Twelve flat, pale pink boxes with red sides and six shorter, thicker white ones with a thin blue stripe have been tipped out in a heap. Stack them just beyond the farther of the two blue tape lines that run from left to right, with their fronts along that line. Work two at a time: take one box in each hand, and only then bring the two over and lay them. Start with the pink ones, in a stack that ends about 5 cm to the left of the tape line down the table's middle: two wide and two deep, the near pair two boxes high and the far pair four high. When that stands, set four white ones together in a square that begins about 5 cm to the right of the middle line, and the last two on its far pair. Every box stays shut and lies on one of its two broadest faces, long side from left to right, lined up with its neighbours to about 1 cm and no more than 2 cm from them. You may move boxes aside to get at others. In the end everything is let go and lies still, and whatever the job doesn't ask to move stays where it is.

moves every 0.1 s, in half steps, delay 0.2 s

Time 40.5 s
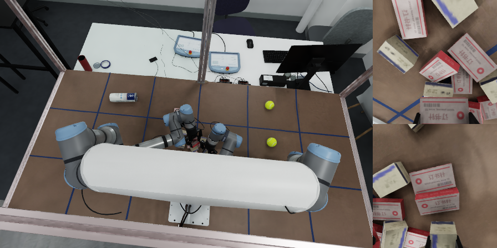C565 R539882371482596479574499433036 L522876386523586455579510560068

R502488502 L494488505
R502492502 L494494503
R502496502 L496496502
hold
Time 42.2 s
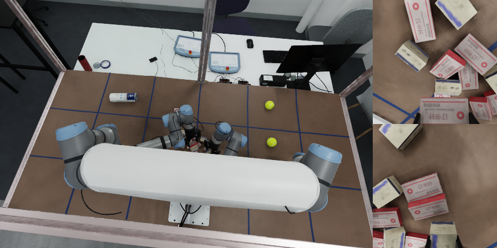C565 R548880372478596482562499422036 L515872382513592463586508550068

R632506516500614502490 L394538427588590515490
R630510517500610502490 L402554432587590509490
R614522514500590502490 L424570448577578502490
R602532513500574502490 L445582459566568497490
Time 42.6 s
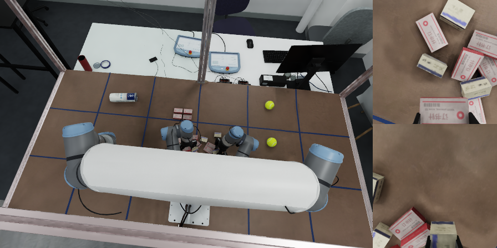C565 R561880374473596492527499404036 L504875374499599490597503523068

R573544510500548502490 L467584473546548495490
R553554507500530500490 L480582482530530495490
R533552505500516500490 L489570489516516496490
R518548500500508500490 L493560493508508499490
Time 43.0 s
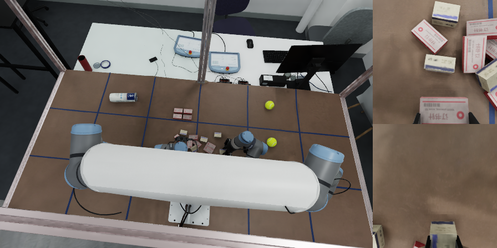C565 R574885376471596502493499400036 L496886368501598520600501493068

R508536499 L497544494
R502528498 L500530496
R500518498 L500518498
R498510498 L500510498
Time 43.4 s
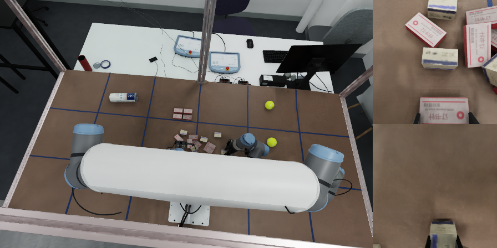C565 R577889376471596503490500401036 L495892368502597523599500490068

R498504498500500500518 L500506498500500500519
R498502498500500500518 L500504498500500500519
R498502498500500500518 L500502498500500500519
R498500498500500500518 L500500498500500500519
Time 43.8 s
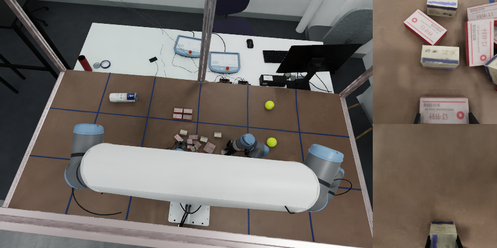C565 R577891376471596503489500401036 L495893368502597523599500490068

R502492498500500500517 L500492496500500500518
R504482500 L500482496
R510464499 L499462492
R514446499 L499442488498498500500
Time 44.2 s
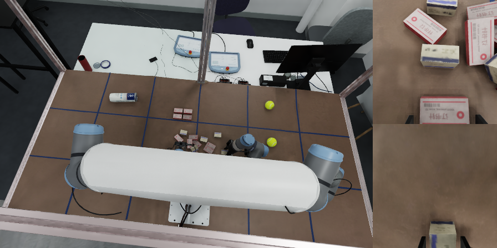C565 R577891376471596503489500401054 L495894367502597523599500489086

R504438502504506496500 L497442490492470499470
R490436501505510493500 L495446492484440500470
R460444502513524487500 L494454497477410496470
R434454501520536480500 L494460501473388495490
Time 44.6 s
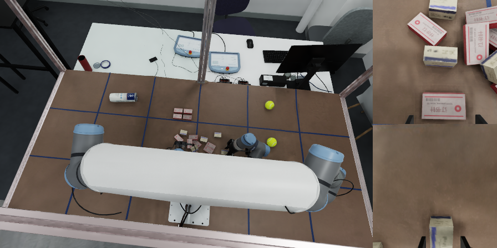C565 R577886376472596503489500401054 L494889366501597522600500493086

R405470500527552469500 L494468505471374491480
R387480500532564460500 L495472507470368487500
R381486500532566458500 L493476511470364483500
R383490500530564459500 L492480515474362479500
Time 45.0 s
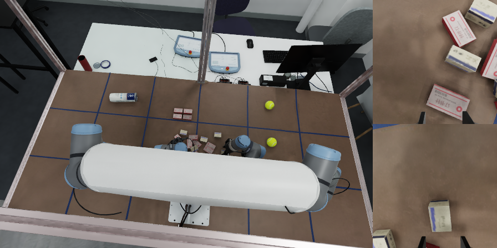C565 R570881376481597513475508403054 L494884366496599511594500535056

R395492499524554463500 L492484517477368476500
R407494498519544470500 L490486519481374476500
R429496497514532476500 L490490519486390477500
R445496498508522483500 L492490519490406479500
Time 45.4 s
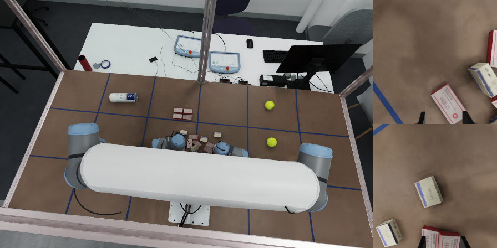C565 R556880376503596527454525415054 L493882367502600499560499580056

R466496500505514489500 L494490517492428483500
R480498500503508494500 L495492515495446486500
R490498501 L497494510497466492500
R496500500 L499494508499480494500
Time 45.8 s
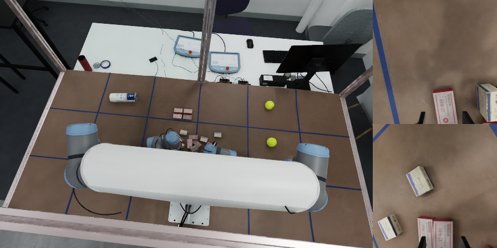C565 R548880376514594530447533422054 L492881369512599497520500598056

L500494504500490498500
L500494504
L500496504
L500496504
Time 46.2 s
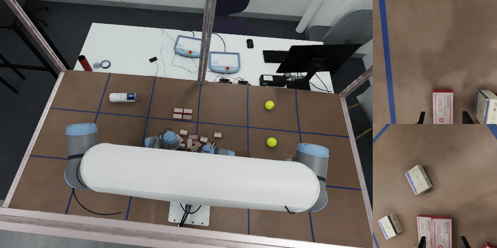C565 R548880376515594531447534423054 L491881370514599498512501599056

L500496504
hold
hold
hold
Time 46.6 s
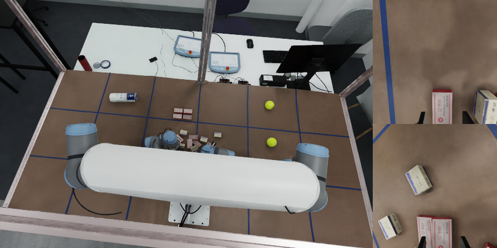C565 R548880376515594531447534423054 L491881370514599498511501599056

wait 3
R503506506 L500510498
R505512510 L502520498
R510524515 L504540498
R512532519 L506556497500498498500
R512538519 L508560497
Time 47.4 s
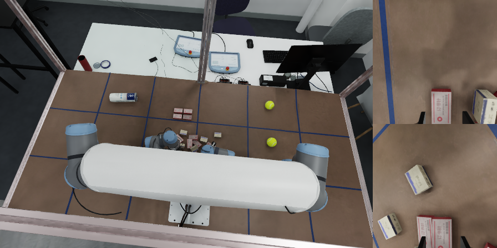C565 R548880376515594531447534423054 L492881370514599498511501599056

R510540519 L508560497
R510540517 L508552497
R508540515 L506546497
R507538513 L506536497
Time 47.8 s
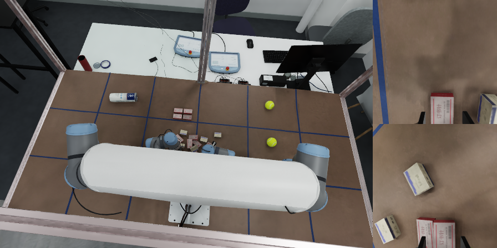C565 R549885378515594531447534423054 L492888370515599498511500599056

R507534513 L504528498
R507528509 L502518498
R505520508 L502512498
R505514506 L500508498
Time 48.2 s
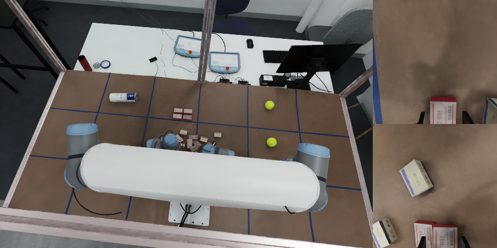C565 R550889380515594531447534423054 L493892370515599498511500599056

R502508504 L500506498
R502504504500500502473 L500504498500500502470
R502502502500500502473 L500504498500500502470
R502502502500500500473 L500502498500500500470
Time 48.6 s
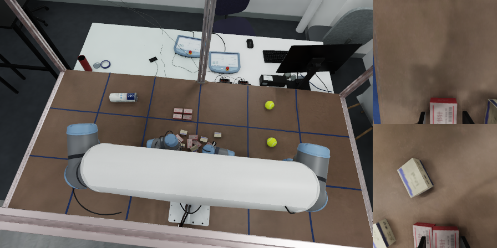C565 R550891380515594531447534423054 L493893370515599498511500599056

hold
R500494502500500500484 L498494498500500500480
R500486502500500500488 L498486500500500500489
R500466500500500500461 L498466500500500500462
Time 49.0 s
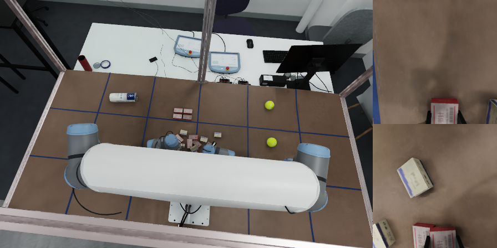C565 R550891381515594531446534423039 L493893370515599498511500599038

R498446500500500500461 L498446500500500500462
R498434500500500500461 L498434502500500500462
R498428500 L498426502
R498438500 L498436502
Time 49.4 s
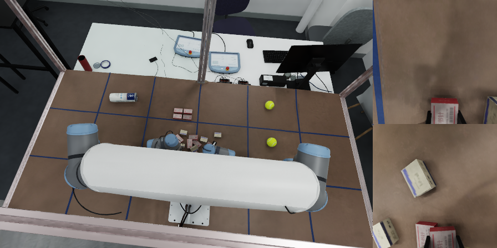C565 R551888381515594531446534423039 L493890369515599498511501599038

R498448500 L498448502
R498464500 L498464502
R498478500 L498476502
R498486500 L500486504
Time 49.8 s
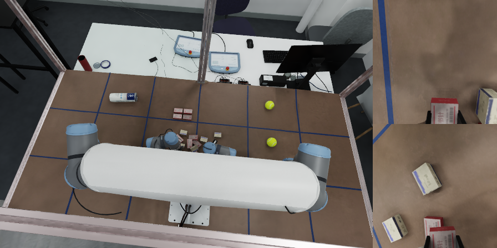C565 R551881381515594531447534423039 L493883369515599498511501599038

R496492498 L500490504
R496494498 L500494504
R496496498 L500494502
R496496498 L500496502
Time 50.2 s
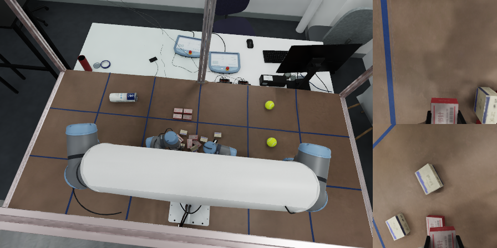C565 R551879381515594531447534423039 L493881369514599498511501599038

hold
hold
hold
hold
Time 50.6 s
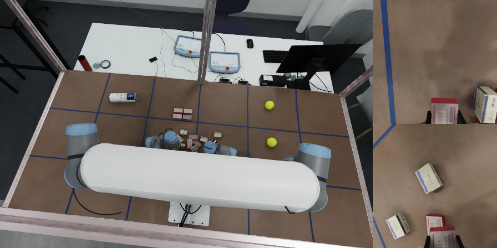C565 R550879381515594531446534423039 L493880370515599498511500599038

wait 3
R499502508 L500492502
R496500517 L499484506
R486500538498496500490 L497472526
R478500559 L495464549
R465498588496490502490 L495466587
R455496611494486503490 L493470621
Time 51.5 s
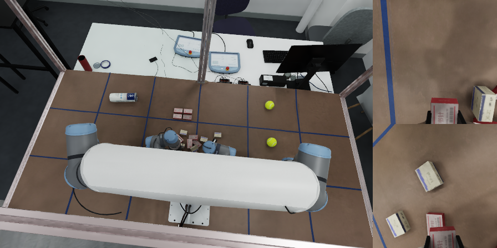C565 R549879382515594531447533422039 L493879371515599498511500599038

R442496639492480503490 L488480656
R434494660490476503490 L485488683
R428494674488470503490 L485492701
R423492685486468503490 L484496711
